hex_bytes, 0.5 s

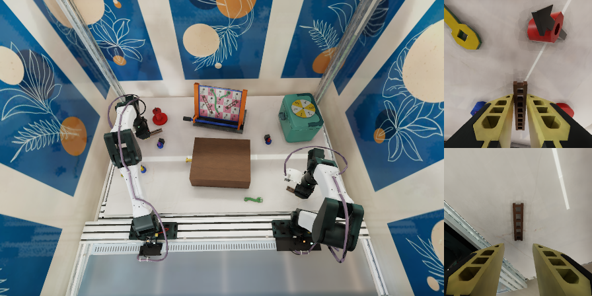R 348 918 310, 1 100 -1, 49 0 87, 40. L -415 937 620, -2 100 8, -41 -8 91, 17. Camera 973, -1 87 50, 100 1 0

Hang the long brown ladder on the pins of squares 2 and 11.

80080080080080080091A6959905DA53F7DAB3EFFF
